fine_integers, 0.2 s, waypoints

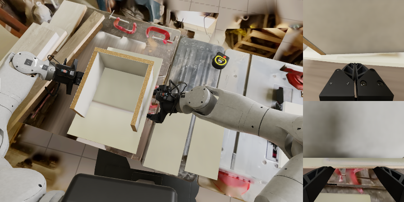R 366 17 12, 8 75 -65, 99 -10 0, 90. L 427 285 15, 14 -75 -65, -98 0 -21, 0. Camera 107 -28 801, 33 5 -94, 15 -99 0
36635,1695,1211,-18101,-16339,-8277,8950,42732,28460,1507,16810,-18604,9917,0

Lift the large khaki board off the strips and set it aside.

36841,3130,2358,-17707,-16225,-8703,8939,43116,27937,1889,16573,-18494,10180,0
